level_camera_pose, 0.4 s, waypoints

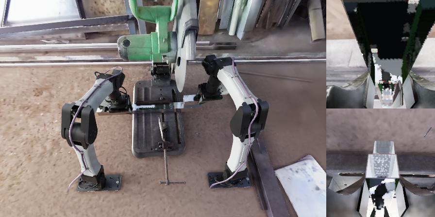R 202 758 496, 0 100 0, 8 0 -100, 39. L -170 823 469, 9 100 -2, -6 2 100, 39. Camera 910, 1 86 50, 100 -1 0
R550689374500600500508500400039 L458706367509600498494502600039

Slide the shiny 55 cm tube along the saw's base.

R550690373501600499507499400000 L460705369513599500491501600000
